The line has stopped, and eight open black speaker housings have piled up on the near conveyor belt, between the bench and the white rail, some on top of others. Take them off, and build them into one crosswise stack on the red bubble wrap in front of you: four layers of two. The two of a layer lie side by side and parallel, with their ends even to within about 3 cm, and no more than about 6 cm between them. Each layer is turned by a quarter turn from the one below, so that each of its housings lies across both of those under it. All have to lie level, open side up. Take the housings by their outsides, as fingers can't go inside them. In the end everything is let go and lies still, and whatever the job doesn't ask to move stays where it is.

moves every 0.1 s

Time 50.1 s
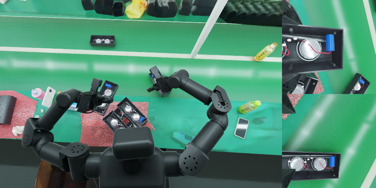C569 R527780371481593533585499552107e594693300 L445748336524587544591496459092e372711266

R528527530500504500500e494516501 L549491458501526500490e502490512
R522524525499504501500 L542497462500522501490
R520521522500504500500 L537500467500519500490
R515516517 L527502476500514500490
R511514512499502500500 L519503483500510500490e503497507
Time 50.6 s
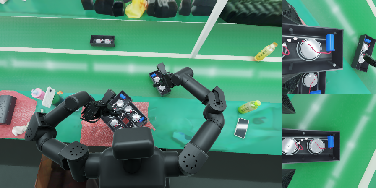C569 R537789383482592534588500547107e591697302 L463747320537587534572497431092e375710272

R505508506 L509502492500504500490e500495503
R502504501 L502500498
R499502499
hold
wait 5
R499506502 L500505500
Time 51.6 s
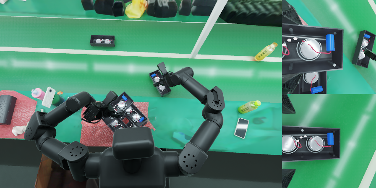C569 R538791384482593534589500546107e590698302 L465748319537587534571497429092e375709273

R498512504 L500510500
R497522507 L500519498
R496529509 L501524498
R496530508500501500500 L502521496
R496528507 L502516497e499503494
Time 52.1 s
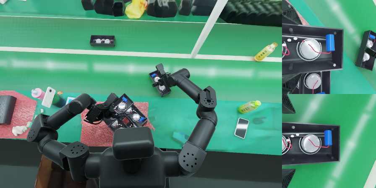C569 R536802388482592534589500546107e584703305 L465757319537587534571497430092e375714270

R497521506 L502509498e497498496
R497516504 L500505498
R499508503500500500460 L501501499500501500517
R500502500500500500460 L501501499500501500517
R501499500500500500460 L500500499500501500515
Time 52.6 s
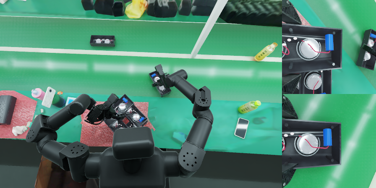C569 R535808390482592534589500546092e580706306 L465758319537587533571497429103e374713269

R501499500500500500460 L500500499500500500509
R500493500500501500460 L500494499
R500488500500501500460 L500487499e496486504
R497472499 L499473501e496478509
R495457499 L498463502
